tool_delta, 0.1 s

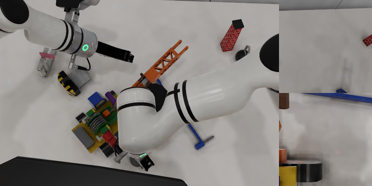R -4 739 129, 0 100 0, 66 0 -75, 39. L -26 642 354, 58 79 20, 77 -45 -45, 0. Camera 756, 0 93 38, 100 0 0

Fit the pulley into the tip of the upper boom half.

R500500499500500500489 L499497498500500500500
